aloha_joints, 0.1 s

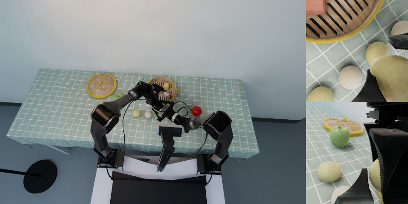R joints 44 109 -32 -6 -59 -12, 297 31 127, 62 76 -21, 78 -58 23, 69. L joints -36 102 -76 -14 55 9, 296 37 128, 6 -30 -95, -62 -76 20, 44. Camera -168 43 1024, 48 2 -88, 6 -100 1
[-0.631, 1.776, -1.321, -0.244, 0.960, 0.159, 0.45, 0.773, 1.904, -0.563, -0.098, -1.033, -0.208, 0.71]

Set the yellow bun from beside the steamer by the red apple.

[-0.631, 1.776, -1.321, -0.244, 0.960, 0.159, 0.40, 0.779, 1.910, -0.576, -0.102, -1.031, -0.198, 0.62]
